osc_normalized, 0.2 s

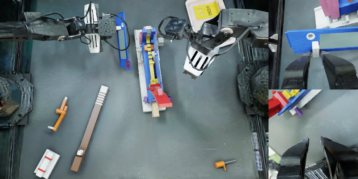R 25 -165 196, -10 14 -99, 81 -57 -16, 18. L 219 68 95, 34 -67 -66, -90 -4 -43, 11. Camera -199 8 874, 24 0 -97, -4 -100 -1

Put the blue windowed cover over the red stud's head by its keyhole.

[0.007, 0.101, -0.035, -0.060, 0.056, -0.207, 0.39, -0.113, -0.024, -0.001, -0.198, 0.075, -0.025, 1.00]
